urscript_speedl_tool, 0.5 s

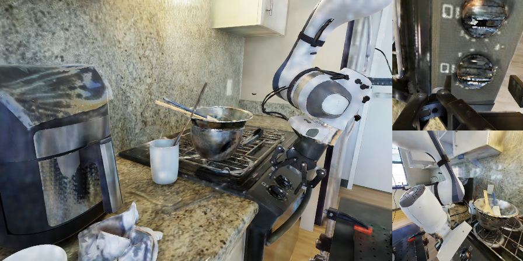R 262 328 640, -36 92 17, 80 39 -45, 72. Camera 355, 0 25 97, 100 -2 0

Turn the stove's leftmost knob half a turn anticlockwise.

speedl(in_tool([-0.001, -0.001, 0.028, 0.01, 0.00, 0.03]), a=5)
rq_move(45)
